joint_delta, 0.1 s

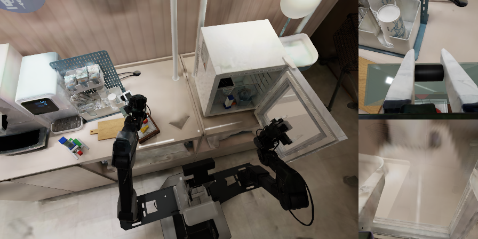R joints -10 61 -15 -45 -72 -1, 139 -531 316, 15 -99 -5, -99 -15 1, 98. L joints -21 128 -99 2 33 -20, 561 210 220, 83 25 -49, 29 -96 0, 32. Camera -51 93 1136, 41 -12 -90, -28 -96 0

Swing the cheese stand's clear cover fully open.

R500500500500500500501 L528567370566478512495
